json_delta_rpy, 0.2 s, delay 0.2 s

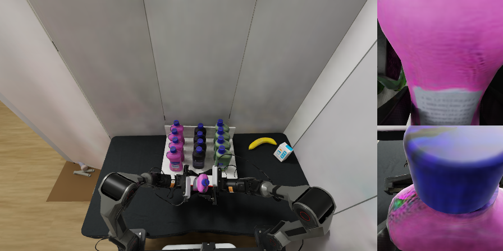R 207 -8 167, 21 90 -39, 95 -9 29, 84. L 227 -3 130, 7 -91 -42, -96 5 -27, 65. Camera -115 41 975, 65 0 -76, -2 -100 -2

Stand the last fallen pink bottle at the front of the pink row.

{"right": {"position": {"x": 0.3, "y": 0.2, "z": -0.4}, "rotation": {"roll": 0.1, "pitch": 0.2, "yaw": 0.2}, "grip": 0.32}, "left": {"position": {"x": 0.3, "y": 0.0, "z": 0.1}, "grip": 0.26}}
